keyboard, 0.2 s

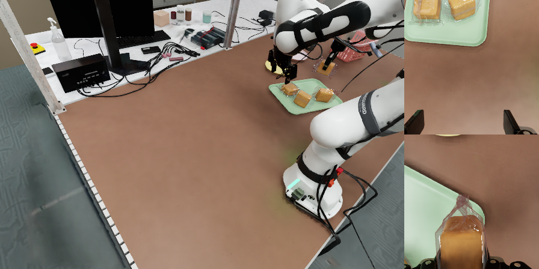R 797 637 1163, 0 100 3, 65 -2 76, 42. L 386 514 812, 28 95 14, 42 0 -91, 89. Camera 767, 7 75 66, 100 -10 0

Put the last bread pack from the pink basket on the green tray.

R> a29 f13 s31 k1 j1
